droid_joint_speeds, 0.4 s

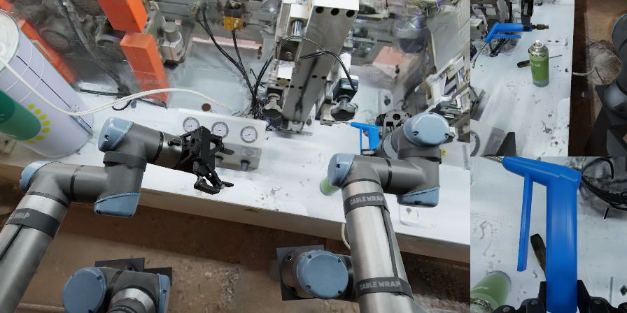R joints -102 -68 -132 -59 82 -6, 315 -546 192, 15 -18 -97, -14 -98 16, 31. L joints -100 -69 -127 -69 39 83, 273 -90 308, -8 -77 -63, -99 10 0, 88. Camera 39 -81 994, 37 -2 -93, -7 -100 0

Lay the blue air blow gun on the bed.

[0.01, 0.23, -0.01, -0.26, -0.11, -0.14, 1.00, 0.00, 0.00, 0.00, 0.00, 0.00, 0.00, 0.00]
